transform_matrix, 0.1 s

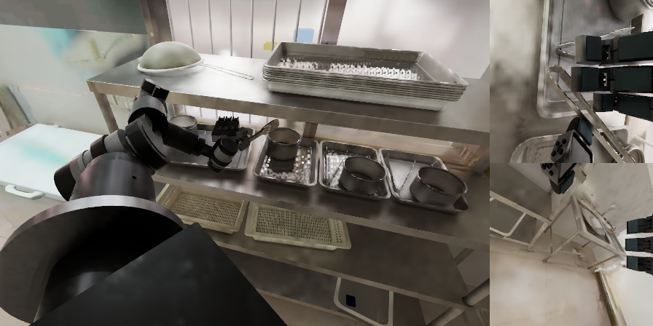R 530 -472 9, 64 21 -74, -20 97 10, 114, tips -112 -40 144, -162 -174 131, -136 -195 131, -109 -214 123. L 596 730 125, 12 -9 -99, 15 99 -7, 0, tips -112 74 124, -101 101 115, -54 87 99, -33 106 92. Base. Head 49 39. Camera 21 43 751, 52 58 -63, 75 -66 1
right matrix: -0.743 -0.202 0.638 0.530 -0.085 0.974 0.210 -0.472 -0.664 0.102 -0.741 0.009; gripper: 0.114; thumb: -0.112 -0.040 0.144; index: -0.162 -0.174 0.131; middle: -0.136 -0.195 0.131; ring: -0.109 -0.214 0.123
left matrix: -0.982 0.147 0.122 0.596 0.137 0.987 -0.088 0.730 -0.133 -0.070 -0.989 0.125; gripper: 0.000; thumb: -0.112 0.074 0.124; index: -0.101 0.101 0.115; middle: -0.054 0.087 0.099; ring: -0.033 0.106 0.092
base: 0.000 0.000 0.000
head: 0.851 0.681

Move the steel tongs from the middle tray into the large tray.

right matrix: -0.743 -0.201 0.638 0.530 -0.085 0.974 0.209 -0.472 -0.664 0.101 -0.741 0.009
left matrix: -0.984 0.155 0.088 0.571 0.148 0.986 -0.083 0.778 -0.100 -0.069 -0.993 0.123; index: -0.102 0.102 0.115
